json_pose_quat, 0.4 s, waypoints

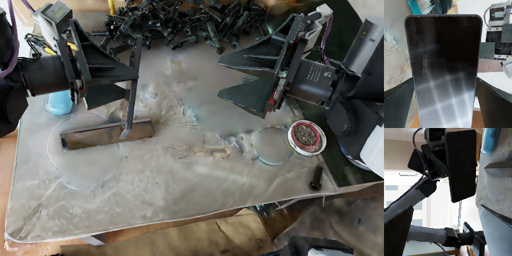R 294 -151 244, 63 77 -15, 3 -22 -97, 86. L 357 3 177, 21 -96 -16, -25 -21 94, 79. Camera 60 1 563, 43 -21 -88, -23 -97 12
{"right": {"position": [0.294, -0.151, 0.244], "rotation": [0.594, -0.733, 0.194, -0.269], "gripper": 0.086}, "left": {"position": [0.357, 0.003, 0.177], "rotation": [0.626, 0.761, -0.030, 0.166], "gripper": 0.079}}

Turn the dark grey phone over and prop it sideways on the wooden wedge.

{"right": {"position": [0.278, -0.176, 0.266], "rotation": [0.525, -0.759, 0.172, -0.344], "gripper": 0.087}, "left": {"position": [0.357, 0.012, 0.190], "rotation": [0.552, 0.776, -0.198, 0.234], "gripper": 0.060}}
